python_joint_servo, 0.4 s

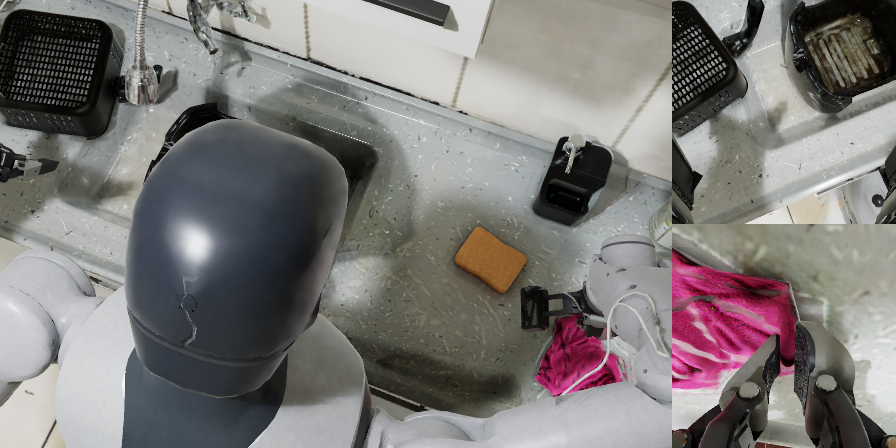R joints 38 -38 -76 -90 -68 -41 -1, 375 -426 16, 0 0 -100, 95 32 0, 8. L joints 121 -65 -164 -129 -2 -41 -81, 254 449 279, 76 -29 -58, -38 -93 -2, 121. Camera -97 -171 1374, 33 13 -94, 37 -93 0
right.servo_j([0.660, -0.671, -1.327, -1.578, -1.180, -0.709, -0.013])
right.gripper.move(0.008)
left.servo_j([2.106, -1.133, -2.859, -2.258, -0.031, -0.721, -1.416])
left.gripper.move(0.121)

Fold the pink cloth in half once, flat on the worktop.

right.servo_j([1.100, -0.500, -1.484, -1.880, -0.981, -0.738, 0.381])
right.gripper.move(0.000)
